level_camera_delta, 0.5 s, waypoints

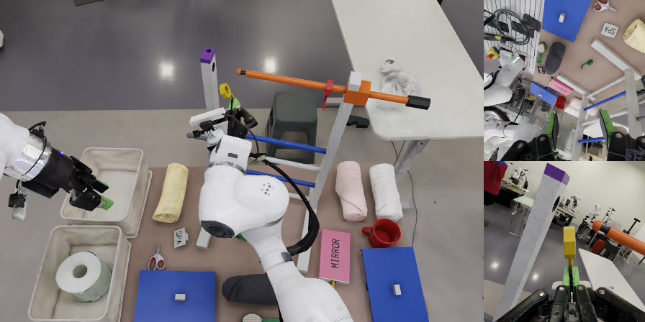R -21 694 622, 8 4 100, 88 -48 -5, 5. L -311 740 390, 50 87 0, -43 25 86, 55. Camera 1233, 0 84 55, 100 0 0

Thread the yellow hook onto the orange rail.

R484496528508511531495 L500500500500500500499
